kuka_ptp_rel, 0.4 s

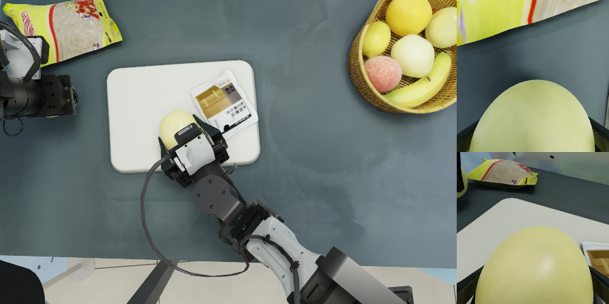R joints 46 118 43 55 16 5, 371 93 56, 82 47 -32, 50 -87 0, 74. L joints 13 123 98 -53 1 12, 452 328 60, 21 3 -98, 2 -100 -2, 77. Camera 270 20 703, 9 -2 -100, -7 -100 2

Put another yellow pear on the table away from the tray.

R: PTP_REL {A1 -0.49, A2 -10.82, A3 5.33, A4 -22.48, A5 -1.78, A6 -0.64}
R: GRIP(69.0)
L: PTP_REL {A1 0.03, A2 -0.22, A3 0.30, A4 -0.54, A5 0.08, A6 0.06}
L: GRIP(98.2)
